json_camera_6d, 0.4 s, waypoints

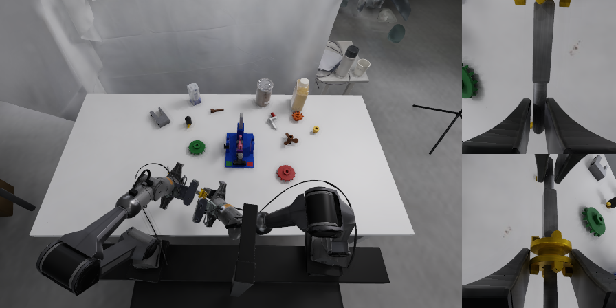R -91 146 893, -53 -30 79, 33 -93 -14, 33. L -183 112 900, 17 9 98, -36 93 -3, 10. Camera 927, 2 -52 -85
{"right": {"position": [-0.091, 0.146, 0.893], "rotation": [-0.779, -0.186, -0.599, 0.328, -0.935, -0.135], "gripper": 0.033}, "left": {"position": [-0.183, 0.112, 0.900], "rotation": [0.916, 0.352, -0.191, -0.363, 0.931, -0.026], "gripper": 0.010}}

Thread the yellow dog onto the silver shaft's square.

{"right": {"position": [-0.093, 0.147, 0.892], "rotation": [-0.775, -0.187, -0.604, 0.329, -0.935, -0.133], "gripper": 0.023}, "left": {"position": [-0.183, 0.113, 0.900], "rotation": [0.916, 0.353, -0.192, -0.365, 0.931, -0.027], "gripper": 0.000}}
